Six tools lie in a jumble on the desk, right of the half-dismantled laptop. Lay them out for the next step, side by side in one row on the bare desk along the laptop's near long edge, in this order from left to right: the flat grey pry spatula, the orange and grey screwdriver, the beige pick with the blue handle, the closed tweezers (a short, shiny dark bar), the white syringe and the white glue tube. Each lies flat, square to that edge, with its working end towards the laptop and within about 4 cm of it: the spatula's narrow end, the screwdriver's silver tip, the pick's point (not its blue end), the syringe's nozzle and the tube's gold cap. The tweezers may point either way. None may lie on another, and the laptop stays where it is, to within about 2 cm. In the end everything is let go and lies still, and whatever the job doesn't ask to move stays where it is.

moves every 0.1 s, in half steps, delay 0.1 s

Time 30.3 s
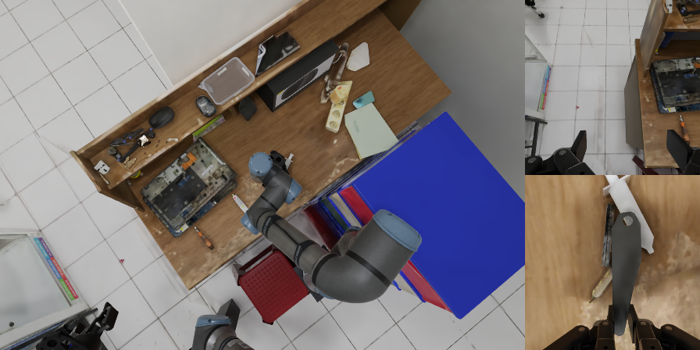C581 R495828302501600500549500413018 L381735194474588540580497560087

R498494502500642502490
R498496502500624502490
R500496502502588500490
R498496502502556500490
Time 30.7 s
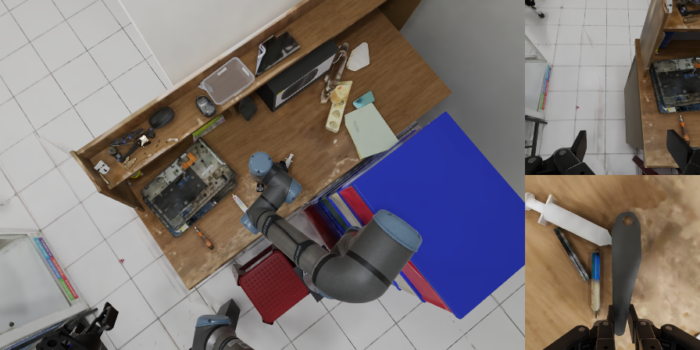C581 R494828302500600500493500400018 L381735194474588540580497560087

R500496502502530500490
R498496502500514500490
R498496500500506500490
R500498500
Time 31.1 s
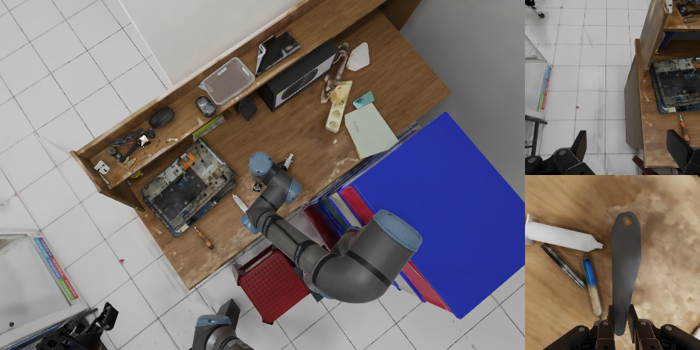C581 R494828302501600500475500403018 L381735194474588540580497560087

hold
hold
hold
hold
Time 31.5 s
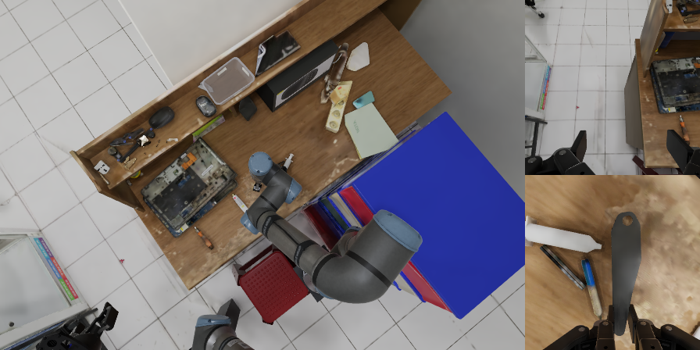C581 R494827302501600500474500403018 L381735194474588540580497560087

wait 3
R494500499
R479500494500504500490
R454500484500510500490
R423502473500516500490
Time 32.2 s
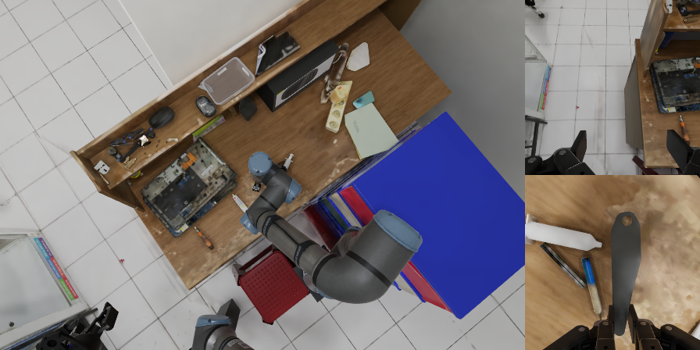C581 R494827302500600500474500403018 L381735194474588540580497560087

R396504458500520500490
R368504441500526500490
R345506423500530500490
R328506404500534500490
